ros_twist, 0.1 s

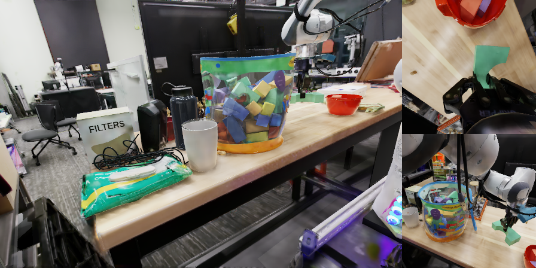R 481 -286 101, 0 1 -100, -77 63 0, 30. Camera -81 586 269, 83 -46 -33, -51 -86 -8

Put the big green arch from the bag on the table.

twist: {linear: {x: -0.002, y: -0.004, z: -0.091}, angular: {x: 0.00, y: 0.01, z: -0.02}}
gripper: {position: 0.000}
